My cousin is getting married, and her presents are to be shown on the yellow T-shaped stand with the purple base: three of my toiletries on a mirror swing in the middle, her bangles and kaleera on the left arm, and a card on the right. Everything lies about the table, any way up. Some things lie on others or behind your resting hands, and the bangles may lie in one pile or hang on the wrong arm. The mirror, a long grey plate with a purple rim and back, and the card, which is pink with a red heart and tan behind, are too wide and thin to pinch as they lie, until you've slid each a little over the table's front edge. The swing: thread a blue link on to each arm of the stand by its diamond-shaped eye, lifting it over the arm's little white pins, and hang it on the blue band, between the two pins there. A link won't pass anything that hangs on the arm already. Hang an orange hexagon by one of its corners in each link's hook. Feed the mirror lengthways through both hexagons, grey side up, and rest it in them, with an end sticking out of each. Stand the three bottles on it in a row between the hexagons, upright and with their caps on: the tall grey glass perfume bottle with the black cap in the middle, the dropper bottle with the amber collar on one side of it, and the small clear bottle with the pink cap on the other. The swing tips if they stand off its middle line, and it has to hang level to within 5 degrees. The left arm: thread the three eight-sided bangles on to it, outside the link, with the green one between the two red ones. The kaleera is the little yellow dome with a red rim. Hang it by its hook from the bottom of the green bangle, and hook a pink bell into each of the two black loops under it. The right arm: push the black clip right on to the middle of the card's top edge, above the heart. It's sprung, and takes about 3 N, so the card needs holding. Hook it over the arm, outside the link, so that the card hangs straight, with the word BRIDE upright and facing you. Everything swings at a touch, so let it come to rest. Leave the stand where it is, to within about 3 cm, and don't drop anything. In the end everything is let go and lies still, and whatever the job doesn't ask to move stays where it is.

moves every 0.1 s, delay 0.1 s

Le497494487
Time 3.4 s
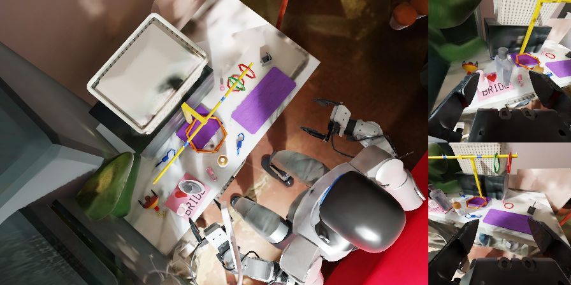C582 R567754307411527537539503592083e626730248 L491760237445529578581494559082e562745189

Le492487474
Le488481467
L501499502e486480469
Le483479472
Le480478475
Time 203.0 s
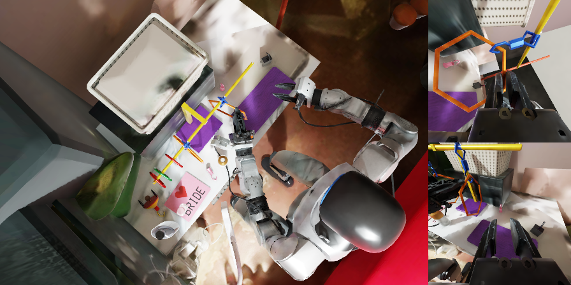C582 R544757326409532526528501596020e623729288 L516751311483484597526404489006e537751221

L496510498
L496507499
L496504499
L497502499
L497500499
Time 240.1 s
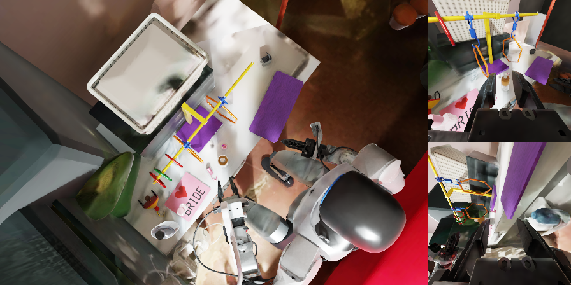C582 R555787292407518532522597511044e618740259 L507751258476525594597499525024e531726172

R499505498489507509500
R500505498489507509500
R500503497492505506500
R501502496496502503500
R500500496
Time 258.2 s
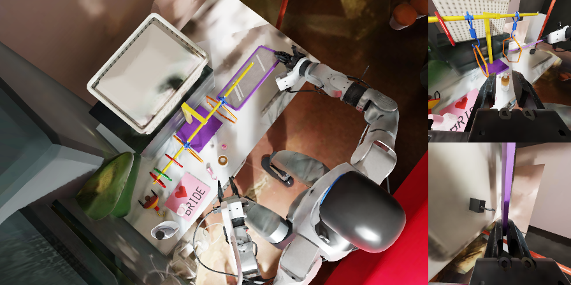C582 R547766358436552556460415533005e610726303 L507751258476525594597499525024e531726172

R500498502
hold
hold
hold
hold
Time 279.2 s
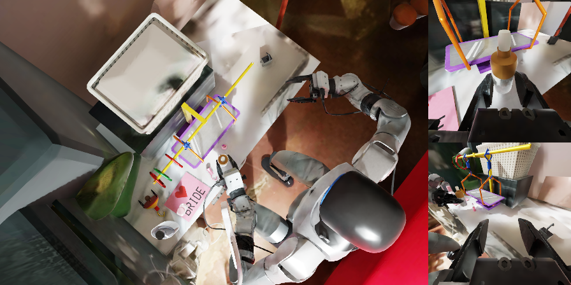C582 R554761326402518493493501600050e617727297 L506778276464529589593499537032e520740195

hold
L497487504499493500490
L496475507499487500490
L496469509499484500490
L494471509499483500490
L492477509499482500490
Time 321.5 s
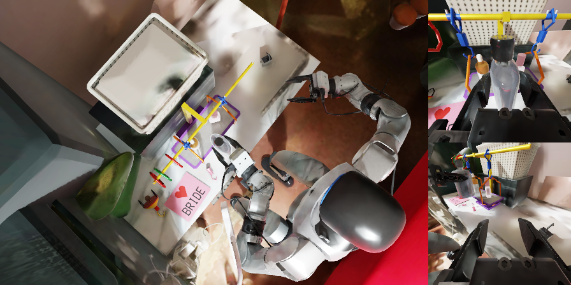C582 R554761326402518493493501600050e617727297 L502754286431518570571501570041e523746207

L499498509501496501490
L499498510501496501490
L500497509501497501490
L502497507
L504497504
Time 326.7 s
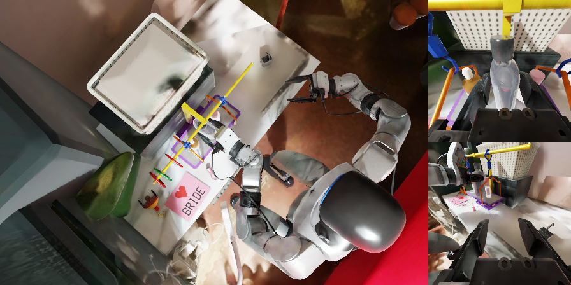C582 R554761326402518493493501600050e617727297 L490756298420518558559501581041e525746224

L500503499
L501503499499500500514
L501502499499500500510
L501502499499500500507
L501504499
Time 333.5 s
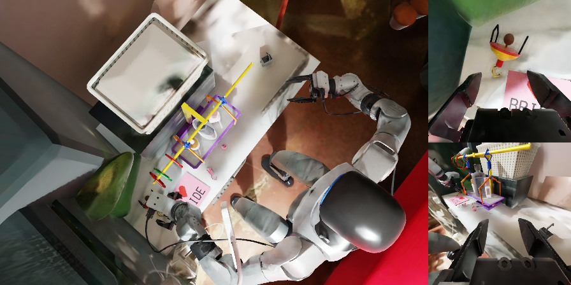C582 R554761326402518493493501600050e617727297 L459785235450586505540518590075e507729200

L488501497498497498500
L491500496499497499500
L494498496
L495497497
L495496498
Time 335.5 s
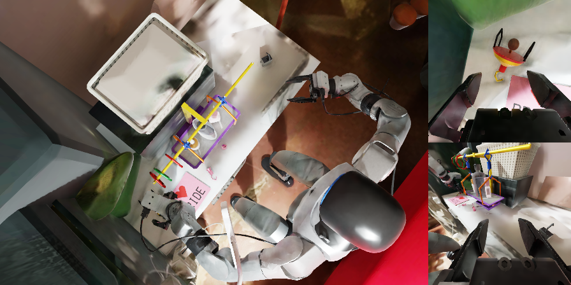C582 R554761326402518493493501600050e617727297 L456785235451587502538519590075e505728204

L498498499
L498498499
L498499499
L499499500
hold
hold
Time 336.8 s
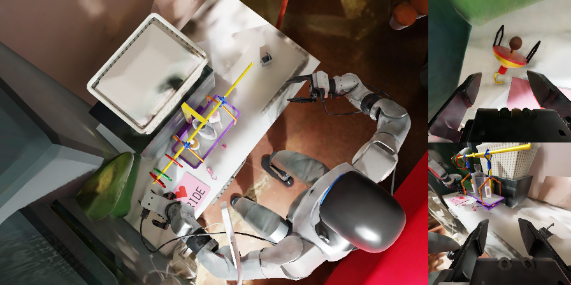C582 R554761326402518493493501600050e617727297 L455788235452587502537518591075e506729205

L500510500
L501511499
L500508499
L502507499
L504507498
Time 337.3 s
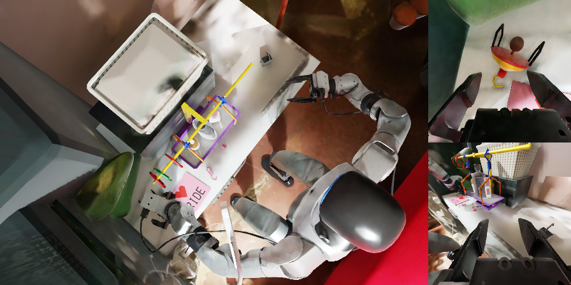C582 R554761326402518493493501600050e617727297 L454791235450587503536517591075e506729207

L505507498
L505507498
L505507498
L505507498
L505507498
L506507498
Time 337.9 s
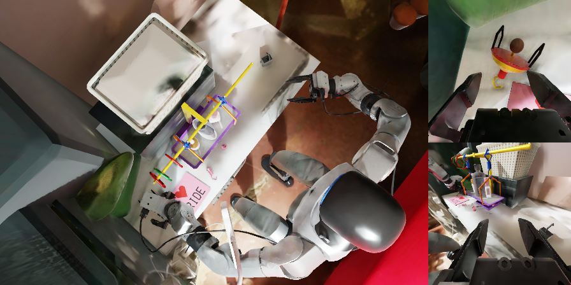C582 R554761326402518493493501600050e617727297 L454791235450586503536517592075e506729207

L509506497
L512506496
L516507493498498498500
L518507490499495497500
L520507489499494497500
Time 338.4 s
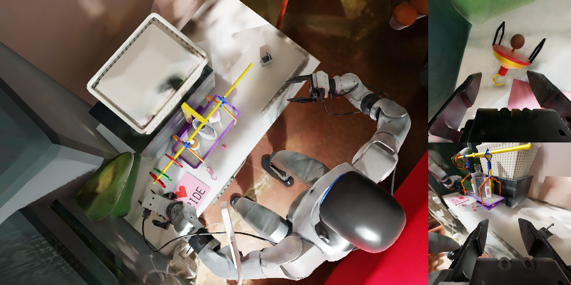C582 R554761326402518493493501600050e617727297 L455790234448585502535519592075e507730205

L521506489499494497500
L521506489499494497500
L521506490499494497500
L520506490499494497500
L521506489499494497500
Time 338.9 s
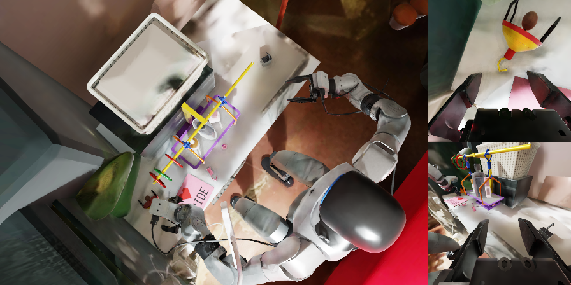C582 R554761326402518493493501600050e617727297 L461790230448585496525519595075e510733199

L521506488499494497500
L521506488499494497500
L520506489499495497500
L518506491499496497500
L516506492499496497500
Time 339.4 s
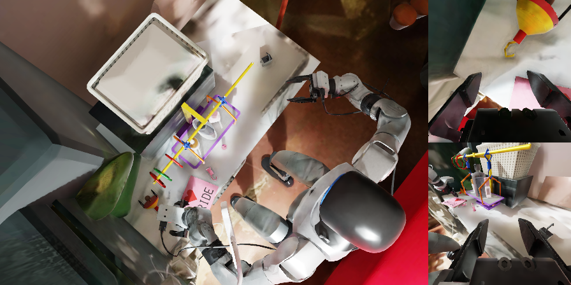C582 R554761326402518493493501600050e617727297 L467790226449586492516519597075e514735195

L512506494499498497500
L512506494499498497500
L513506494499497497500
L515506493499497497500
L514506493500497497500
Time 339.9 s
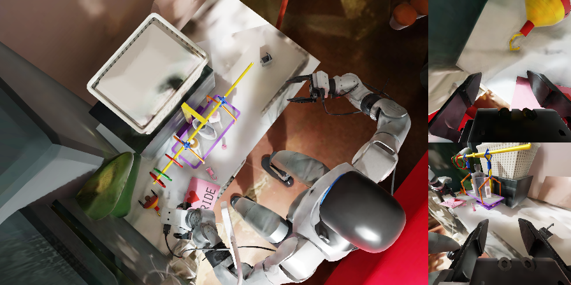C582 R554761326402518493493501600050e617727297 L470790224450586489511519598075e516736193

L512506496500498497500
L510506497e506506499
L508506497
L507506498
L507506498
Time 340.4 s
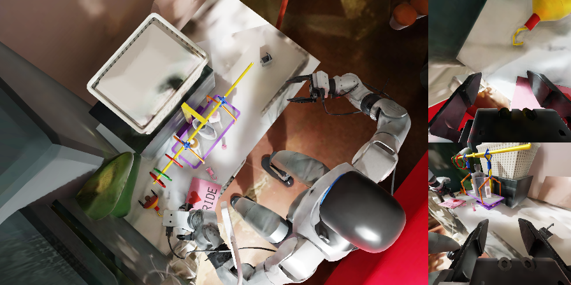C582 R554761326402518493493501600050e617727297 L472791223451587488508518598075e517737192

L507506498
L507506498
L507506498
L507506498
L506505498
L505505498
L505505498
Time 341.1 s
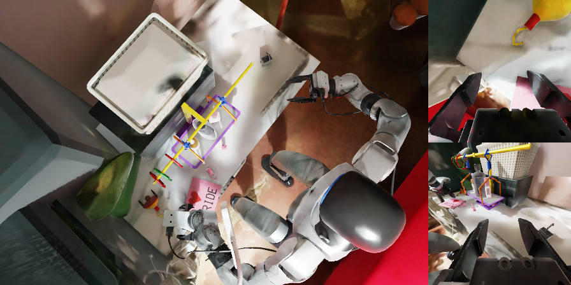C582 R554761326402518493493501600050e618727297 L472791223451586488507517598075e517737192

R497505507499508497500 L500502500
R495509514497515493500 L494499501
R494513517496519491500 L496490500
R494514518496520490500 L499481499
R494515518496520491500 L507476495504498503460
R495515518496520491500 L513478492508497505460
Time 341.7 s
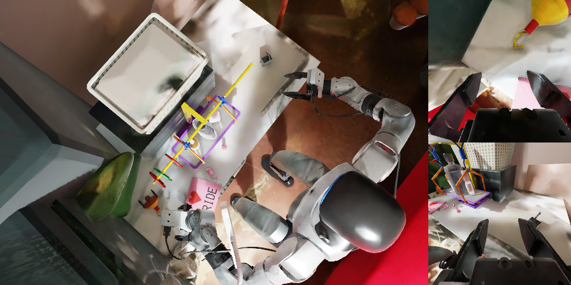C582 R553765333405528517519505598050e619725297 L471787222453587487509520598068e517736192

R495516518496521491500 L516481492511496507462
R493514518496521492500 L513480495512496509481e527503478
R493513519497521493500 L510484496512496508492e526505483
R494513518496522494500 L504486497510496509500
R494514518497522494500 L503488497510496509500
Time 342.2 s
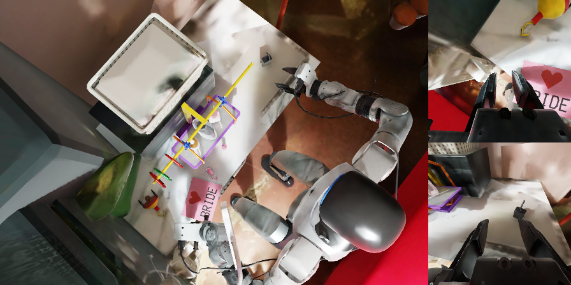C582 R551772342420541544550505586050e617726298 L480783217448585495503508600023e527736181

R494514518497522494500 L506492497512496508500
R495514518498522494500 L507494497514496508500
R497514519498523494500 L507495498515495508500
R497514519499523494500 L508496499516495509500
R497514519499522494500 L508497499517494509500
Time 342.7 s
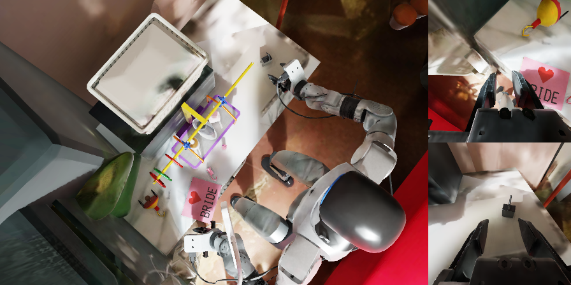C582 R548778350443548567577503564050e609732299 L485783215441581506496489599023e539736176

R499509513500514496500 L508498499519494509500
R501504506500506498500 L509499499520494510500
R500499502 L509500499520494510500
R497497500 L510503498520494509500
R496497500 L510504499519495508500
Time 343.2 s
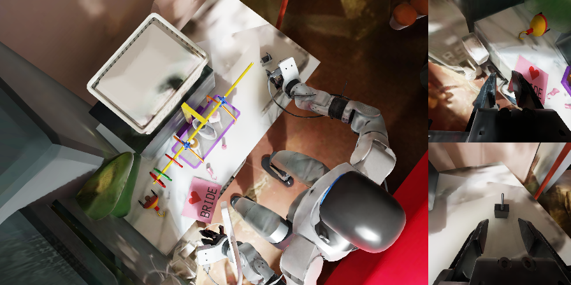C582 R548781354457552574586500551050e603735299 L490784215431569523489459591023e555736175

R496497500 L511505499517496506500
R496497501 L511504500516496506500
R496497500 L511505500516496505500
R496497500 L511505500516497504500
R496497500 L511506500516497503500
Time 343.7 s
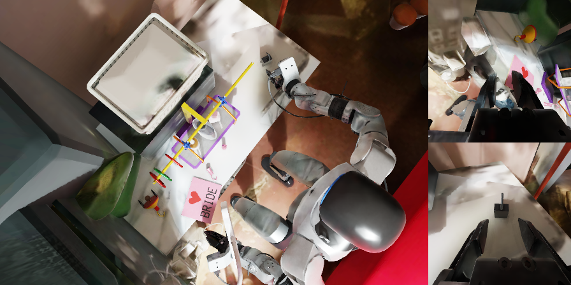C582 R549781354457552574586500550050e603735299 L494786215423554534489436576023e564737179

R496497500 L512506501516497502500
R496497500 L512507501516497502500
R496497500 L511506502516498502500
R496497500 L510506502515498502500
R496497500 L509505503515498502500
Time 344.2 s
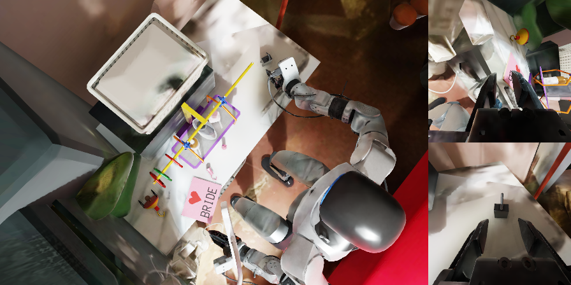C582 R549781354457552574586500550050e603735299 L497788217420540544491419558023e567739182

R496498500 L509506503515498501500
R497498500 L508506503514499501500
R497498500 L508506503514500500500
R498498500 L508505504514500500500
R498498500 L508506504514500500500
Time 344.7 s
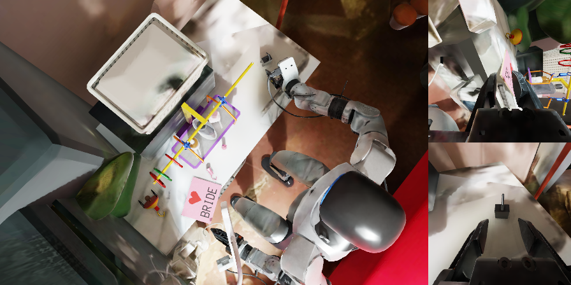C582 R548781354457552574586500550050e603735299 L498789220418526551494408539023e565741185

R498498500 L507506505515501500500
R498498501 L507506505515501500500
R498498501 L507506502510500499500
R498499500 L507505501510500499500
L507505503511501500500
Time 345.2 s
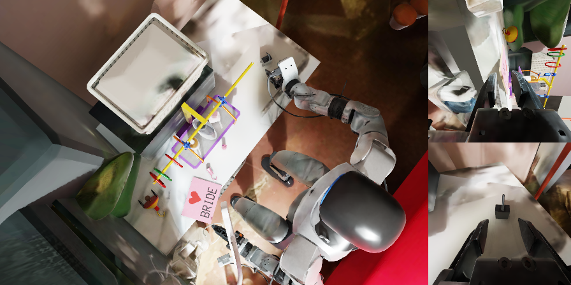C582 R548781354457551574586500550050e603735299 L499790223419513557498402520023e561745188

L507505503510501499500
L507506502510500499500
L507505504511501499500
L507506503509501499500
L508506500505500498500
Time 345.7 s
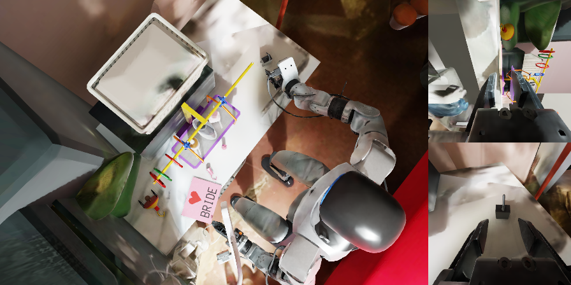C582 R548781354456551574586500551050e603735299 L499791226420501559500400503023e556748191

L507504498
L506503498
L505503500
L505503499
L505503499
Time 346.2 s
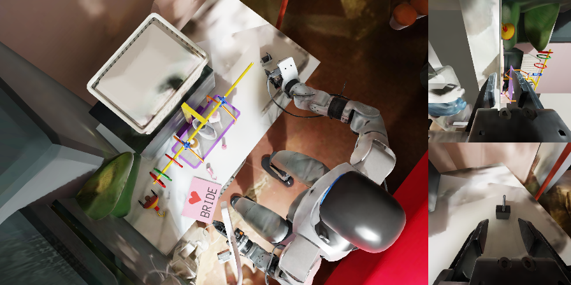C582 R548781354456551574586500551050e603735299 L499792225419500559500400500023e555748192

L505502500
L505502499
L505502500
L505502500
L505503499
L505503499
L505503499
L505502500
L505502500
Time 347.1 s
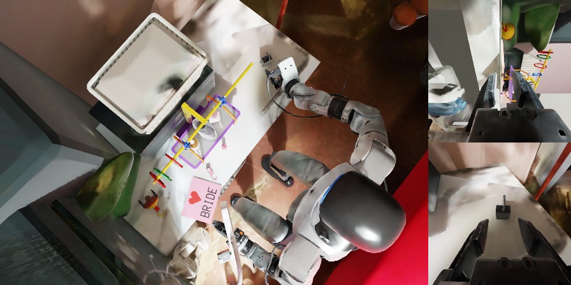C582 R548781354456551574586500551050e603735299 L499792225419500559500400500023e555748192

L505502500
L505503499
L505502499
L504502499
L503502500
L503502500
L503502500
L503502500
L503501500
L503501500
L495500505
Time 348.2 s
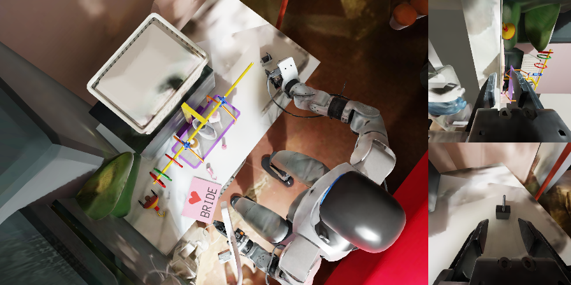C582 R548781354456551574586500551050e603735299 L500792225419500559500400500023e555748192

L487500511
L483500513
L484499511500500500500
L487501508
L490503506
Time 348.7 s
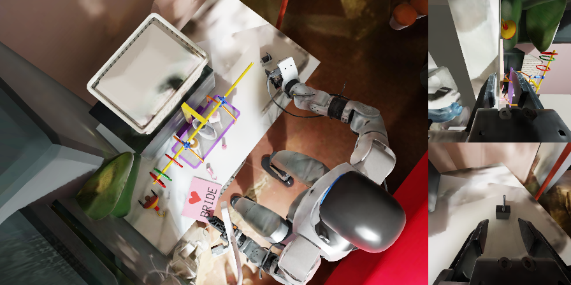C582 R548781354456551574586500551050e603735299 L494791231420500560500400499023e552750194

L495504502
L499503499
L501502498499500499478
L500501499500500500478
L500501499500500500492e503501503
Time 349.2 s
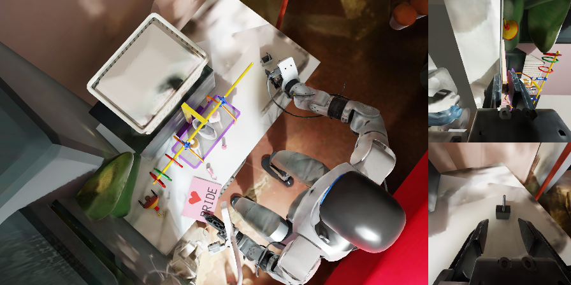C582 R548781354456551574586500551050e603735299 L492792232420500560499400500007e550750195

Le503501503
L502501500
L502501501
L502491501
L503482502
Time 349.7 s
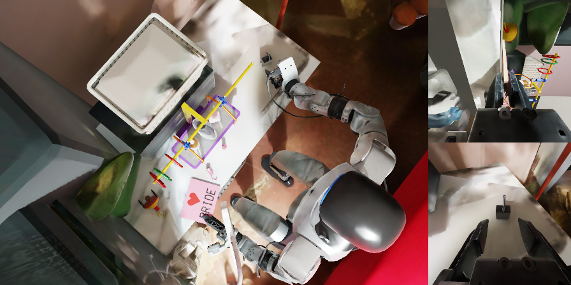C582 R548781354456551574586500551050e603735299 L491792231419501558499400499005e551750196

L501471503
L499468504
L498476504
L498487504
L499496502
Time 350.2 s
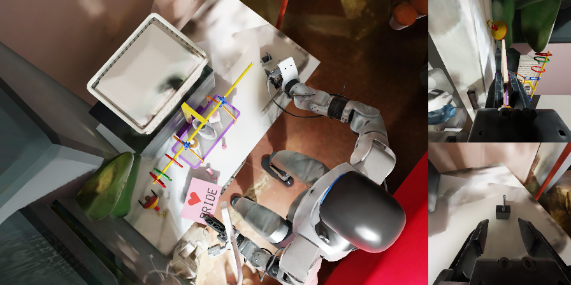C582 R548781354456551574586500551050e602735299 L492782231420501560499400501005e558747191

hold
hold
R496505508501502500500
R492510516501504501500
R492513519501504501500
R497513519501503500500
